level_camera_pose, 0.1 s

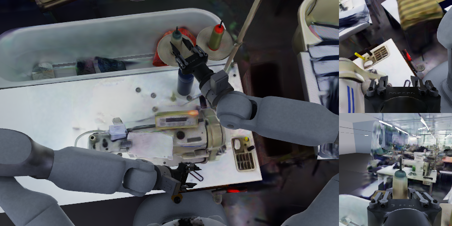R 23 776 451, -51 18 84, 85 0 52, 35. L 103 1028 45, 65 76 4, -29 29 -91, 55. Camera 1170, 0 96 27, 100 0 0
R506694363449518584585500552035 L526757261565576504471529409055

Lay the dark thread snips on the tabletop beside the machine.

R506694363448518584585500552000 L525763262554584501464524410055
